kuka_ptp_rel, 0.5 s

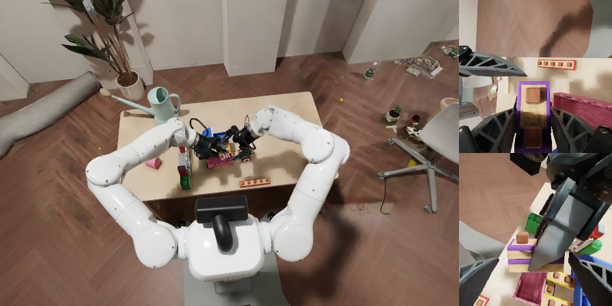R joints 38 -63 -62 -88 77 -28 50, 420 -31 264, -16 69 -70, 89 42 20, 80. L joints -17 -48 30 -94 -6 -41 -27, 419 -6 250, -7 -71 -70, -15 70 -70, 31. Camera -138 -21 1304, 46 -1 -89, -6 -100 -2

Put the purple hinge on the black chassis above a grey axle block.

R: PTP_REL {A1 1.72, A2 3.06, A3 0.71, A4 1.64, A5 0.35, A6 0.45, A7 5.21}
R: GRIP(80.8)
L: GRIP(0.0)
